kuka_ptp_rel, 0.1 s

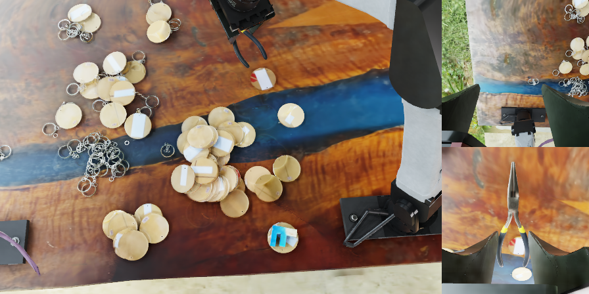R joints 38 116 94 -47 6 12, 353 -119 74, 34 14 -93, 42 -91 1, 41. L joints 12 85 111 -86 5 9, 278 426 313, 51 2 -86, 1 -100 -2, 87. Camera -104 -51 715, 34 -3 -94, -7 -100 0

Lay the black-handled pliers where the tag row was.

R: PTP_REL {A1 1.18, A2 -3.01, A3 -4.08, A4 0.90, A5 -1.81, A6 -5.09}
R: GRIP(27.8)
